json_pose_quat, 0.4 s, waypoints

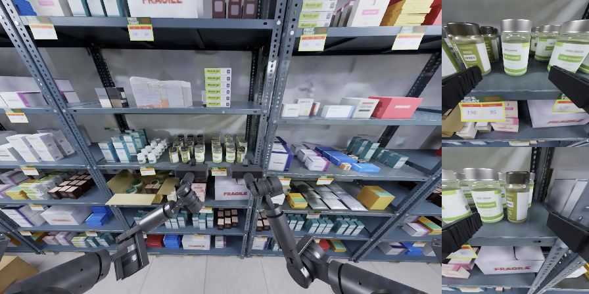R 722 -137 54, 98 0 -17, 0 -100 0, 93. L 725 157 53, 98 0 -18, 0 -100 0, 92. Base. Camera 52 0 497, 89 0 -45, 0 -100 0
{"right": {"position": [0.722, -0.137, 0.054], "rotation": [0.001, -0.766, 0.000, -0.643], "gripper": 0.093}, "left": {"position": [0.725, 0.157, 0.053], "rotation": [0.002, -0.767, 0.002, -0.641], "gripper": 0.092}, "base": [0.000, 0.000, 0.000]}

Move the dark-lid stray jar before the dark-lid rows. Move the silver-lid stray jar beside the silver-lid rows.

{"right": {"position": [0.743, -0.139, 0.044], "rotation": [0.000, -0.766, -0.002, -0.642], "gripper": 0.072}, "left": {"position": [0.747, 0.155, 0.047], "gripper": 0.090}}
